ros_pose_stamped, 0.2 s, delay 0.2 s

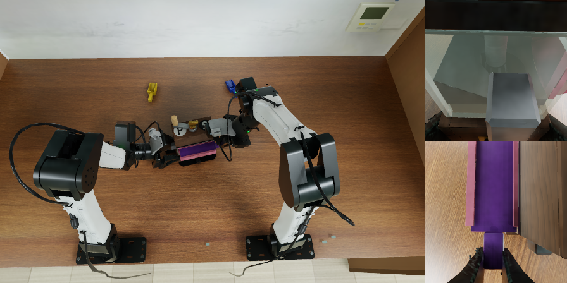R 309 -86 112, -10 49 -87, 97 23 1, 13. L 320 67 41, 21 -91 -36, -97 -23 0, 64. Camera -46 -36 878, 43 -2 -90, -2 -100 2
right_pose: {position: {x: 0.3089, y: -0.0857, z: 0.1119}, orientation: {x: -0.599, y: -0.758, z: -0.166, w: 0.199}}
right_gripper: {position: 0.0133}
left_pose: {position: {x: 0.3200, y: 0.0669, z: 0.0409}, orientation: {x: 0.647, y: -0.512, z: 0.443, w: 0.352}}
left_gripper: {position: 0.0640}

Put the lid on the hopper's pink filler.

right_pose: {position: {x: 0.3077, y: -0.0820, z: 0.1118}, orientation: {x: -0.600, y: -0.757, z: -0.165, w: 0.200}}
right_gripper: {position: 0.0000}
left_pose: {position: {x: 0.3199, y: 0.0669, z: 0.0409}, orientation: {x: 0.647, y: -0.512, z: 0.442, w: 0.352}}
left_gripper: {position: 0.0235}
